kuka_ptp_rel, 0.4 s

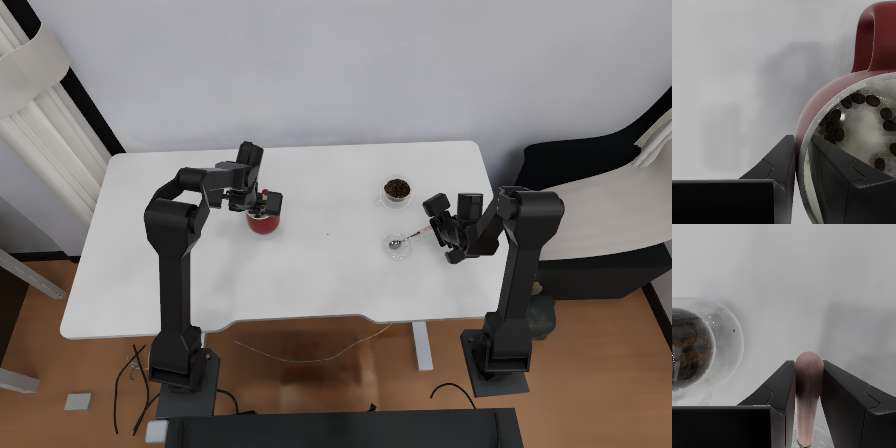R joints -2 126 38 38 -13 63, 398 -278 64, 64 20 -74, -62 -43 -65, 9. L joints -13 129 79 -24 -11 -4, 449 234 99, 31 13 -94, -10 -98 -16, 5. Camera -170 22 1032, 51 -3 -86, -4 -100 1

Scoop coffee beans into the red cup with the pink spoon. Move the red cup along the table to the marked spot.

R: PTP_REL {A1 -0.09, A2 -0.97, A3 0.19, A4 -1.18, A5 -0.04, A6 -0.05}
R: GRIP(0.0)
L: PTP_REL {A1 -0.18, A2 -0.37, A3 0.44, A4 -0.84, A5 -0.05, A6 -0.18}
L: GRIP(0.0)
